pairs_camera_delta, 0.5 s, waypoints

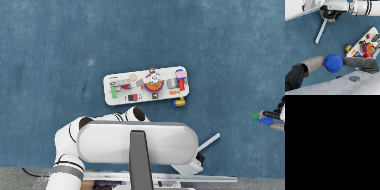R 347 73 831, -56 30 77, -76 -56 -33, 28, tips -1 94 124, -16 119 151, -14 79 81, -30 80 71, -46 83 61. L 170 224 1085, 21 0 98, 58 80 -12, 12, tips -2 94 118, 21 108 143, 18 80 82, 34 81 71, 54 79 71. Camera 1120, 0 -15 -99

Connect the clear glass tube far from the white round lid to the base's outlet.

R: position x=+0 y=+0 z=+0 grip=-28 thumb thumb_x=+0 thumb_y=+0 thumb_z=+0 index index_x=+0 index_y=+0 index_z=+0 little little_x=+0 little_y=+0 little_z=+0 | L: position x=-53 y=-21 z=-38 rotation rx=+0.3 ry=-1.8 rz=-13.1 grip=-12
